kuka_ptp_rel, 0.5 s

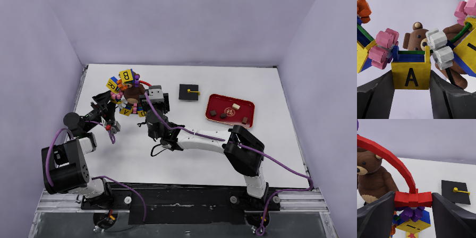R joints 64 113 81 34 60 -2, 359 100 251, 100 8 2, 8 -100 2, 46. L joints 19 85 26 70 66 67, 370 282 222, 67 -74 7, -11 -19 -97, 43. Camera -172 12 949, 52 0 -86, -1 -100 0

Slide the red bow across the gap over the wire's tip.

R: PTP_REL {A1 0.06, A2 0.05, A3 0.40, A4 -0.36, A5 0.02, A6 -0.47}
R: GRIP(62.7)
L: PTP_REL {A1 0.27, A2 0.05, A3 -0.01, A4 0.35, A5 -0.13, A6 -0.29}
L: GRIP(0.0)
